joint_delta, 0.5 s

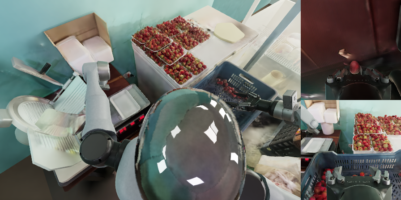R joints -140 13 114 118 63 -36 -51, 398 -281 421, 48 66 -58, 80 -60 -1, 75. L joints 158 61 -20 -55 -81 25 41, 377 644 16, -32 46 -83, -83 -57 0, 28. Camera -56 36 1045, 49 11 -87, 22 -98 0

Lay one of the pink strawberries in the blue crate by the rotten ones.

R500366478549591487634490 L502510519500480490500498
